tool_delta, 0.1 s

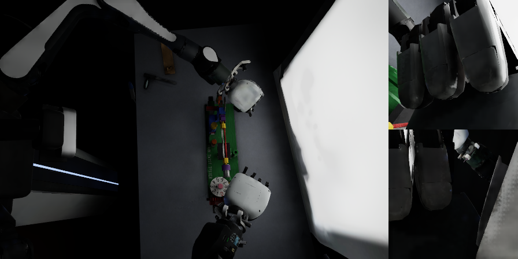R 106 643 5, -28 92 28, -65 3 -76, 53, tips 32 111 71, 35 33 77, 22 72 5, 35 72 -11, 51 70 -24. L 185 770 360, -4 100 -3, 73 1 -68, 38, tips 36 -103 73, 37 -39 74, 19 -71 12, 34 -70 -2, 41 -78 -26. Camera 866, 0 96 29, 100 0 0

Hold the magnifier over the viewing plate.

R437500508513483500476t501491499i501509498 L503497467500502499506t500500500i500500500
